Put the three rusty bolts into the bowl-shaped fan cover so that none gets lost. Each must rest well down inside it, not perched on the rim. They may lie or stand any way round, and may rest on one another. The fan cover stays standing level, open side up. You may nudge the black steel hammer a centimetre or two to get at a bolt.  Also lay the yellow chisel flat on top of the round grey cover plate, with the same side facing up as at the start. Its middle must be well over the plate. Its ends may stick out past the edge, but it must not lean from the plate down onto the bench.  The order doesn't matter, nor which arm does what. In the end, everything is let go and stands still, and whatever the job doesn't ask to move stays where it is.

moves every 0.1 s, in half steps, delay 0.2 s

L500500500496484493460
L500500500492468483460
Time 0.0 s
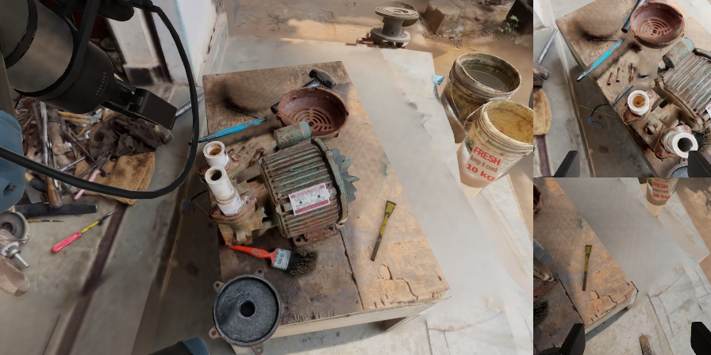C556 R586588277520587545591500459087 L460590336521587544591499459087

L500500500493472485460
L500500500497488495460
L500498500500500500473
L500500502500500500483
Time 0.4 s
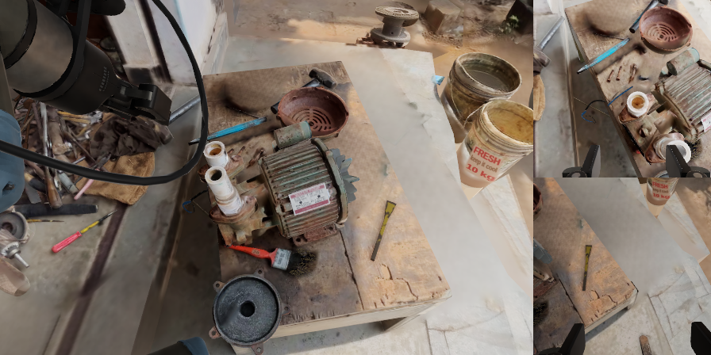C556 R586588277520587545591500459087 L460590336521587544596491472057

L500500502500500500492
hold
hold
L497502505
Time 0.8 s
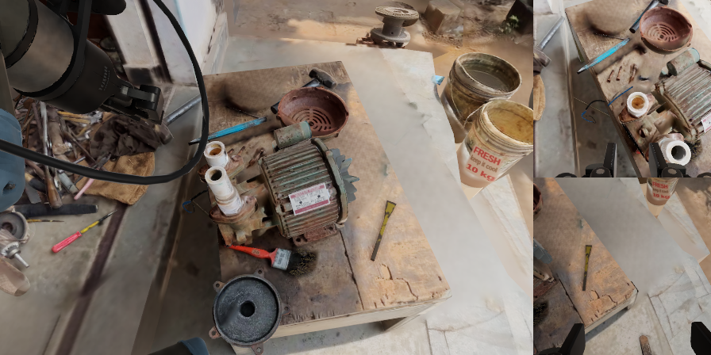C556 R586588277520587545591500459087 L460590336521587544596491472030

L494508520496502501500
L489520541490504502500
L483536563483508506500
L481554582477510509500
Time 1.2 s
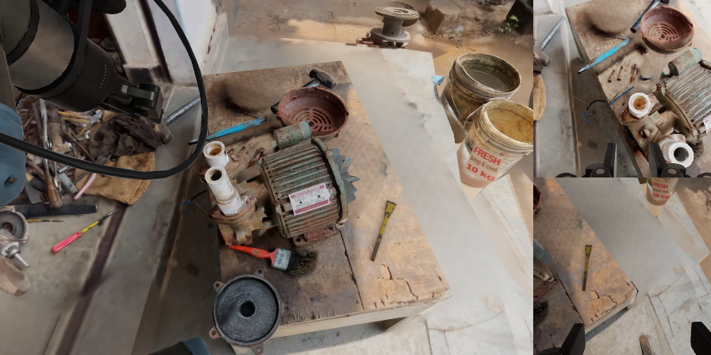C556 R586588277520587545591500459087 L459591338521588542596491472030

L483574600474512512500
L490596613472512512500
L496616622470514515500
L505638624469516515500
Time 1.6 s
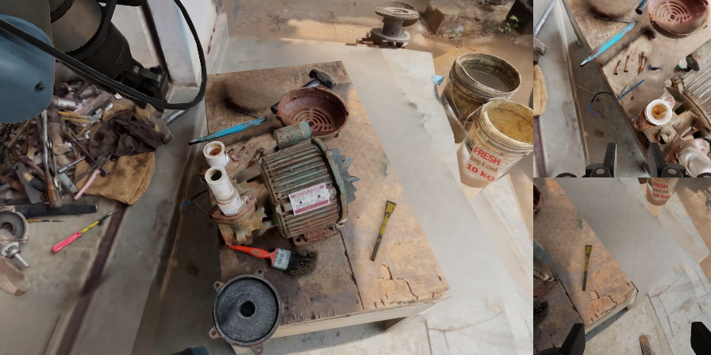C556 R586588277520587545591500459087 L456599351518594530594492468030

L514658622467520517500
L525678613467520519500
L535690603470522521500
L542696587472520521500
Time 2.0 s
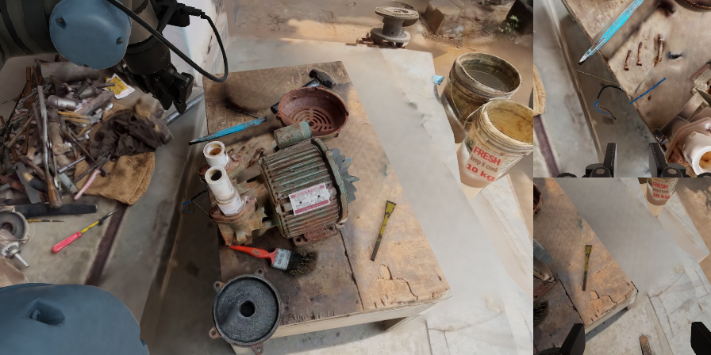C556 R586588277520587545591500459087 L457627376510599507591494459030

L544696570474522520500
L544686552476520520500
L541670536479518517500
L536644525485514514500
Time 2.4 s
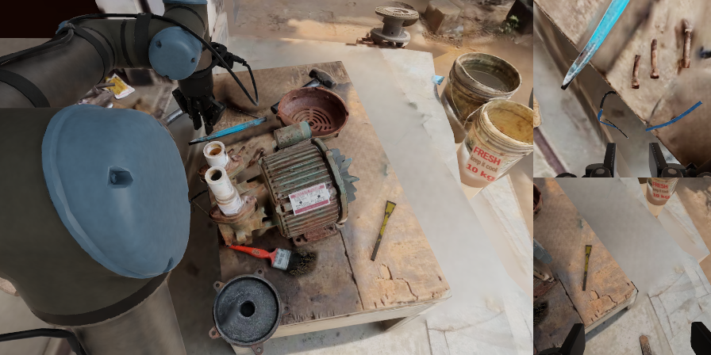C556 R586588277520587545591500459087 L465663392496599488585497448030

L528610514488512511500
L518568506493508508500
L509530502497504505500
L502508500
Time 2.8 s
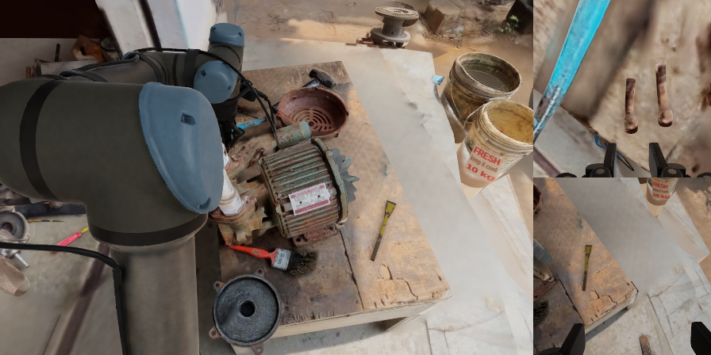C556 R586588277520587545591500459087 L471687396487597479580498440030

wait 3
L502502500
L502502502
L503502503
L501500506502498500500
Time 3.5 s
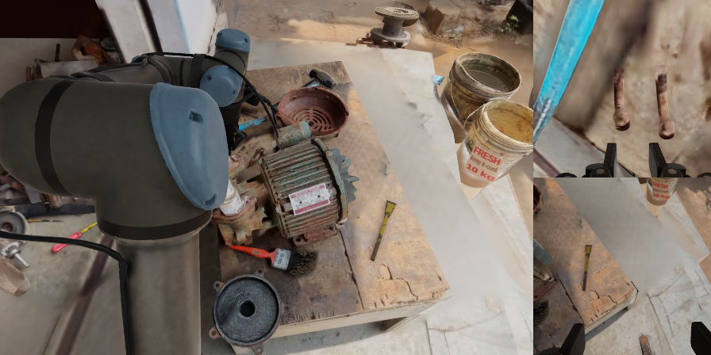C556 R586588277520587545591500459087 L471690396485597479580499439030

L501500506
L502500508
L502498508
L501500506
